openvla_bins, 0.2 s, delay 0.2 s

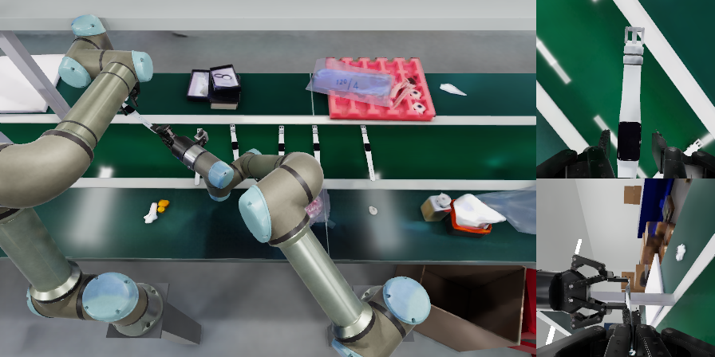R -379 -168 1100, -78 -53 32, 1 51 86, 4. L -482 -247 1134, 1 51 86, 63 -67 40, 46. Camera 1083, -1 -51 -86

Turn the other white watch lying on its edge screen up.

129 127 128 128 128 128 0 127 130 129 128 131 133 15
